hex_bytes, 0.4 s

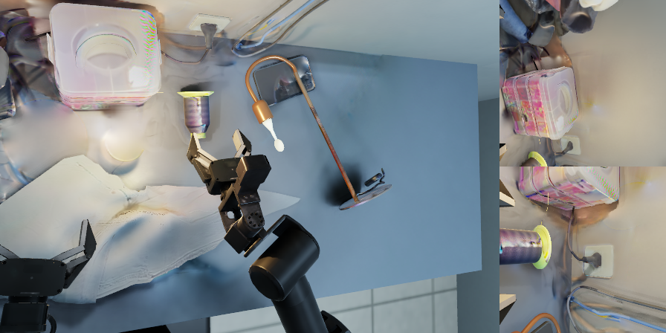R 268 740 84, -11 50 86, 99 0 12, 84. L -30 635 -45, 13 27 95, 99 3 -14, 107. Camera 852, 42 91 3, 91 -42 0

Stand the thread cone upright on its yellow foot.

7D47C482F7FC8027FF366800800800800800800000
